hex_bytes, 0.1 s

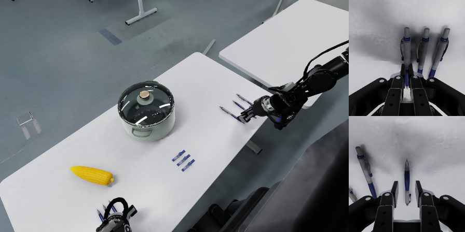R 312 687 467, -29 91 28, -71 -1 -71, 30. L -190 708 55, -22 94 25, -76 0 -65, 8. Camera 725, 0 83 56, 100 0 0

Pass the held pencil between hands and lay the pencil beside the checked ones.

8137FB836800800800A707F17F38027FB7E77FCC47
